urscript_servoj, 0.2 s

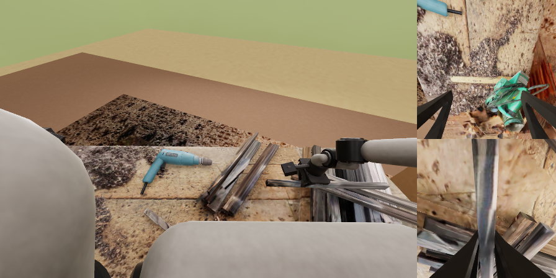R joints -61 68 -89 -102 3 23 -44, 379 -307 113, -2 2 -100, 100 -1 -2, 17. L joints -71 115 -73 -113 1 -14 -70, 280 469 347, 0 1 -100, -100 1 0, 89. Torso joints 680. Base. Camera 64 58 665, 71 0 -70, 1 -100 0
servoj([-1.0609, 1.1879, -1.5557, -1.7833, 0.0544, 0.4040, -0.7637]) # right
rq_move(207) # right
servoj([-1.2323, 2.0153, -1.2675, -1.9694, 0.0230, -0.2399, -1.2152]) # left
rq_move(3) # left
set_torso([0.680])
set_base([0.000, 0.000, 0.0000])

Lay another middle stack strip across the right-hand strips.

servoj([-1.0213, 1.2718, -1.5170, -1.7197, 0.1621, 0.4053, -0.7268]) # right
rq_move(255) # right
rq_move(1) # left
set_base([0.000, 0.000, -0.0004])
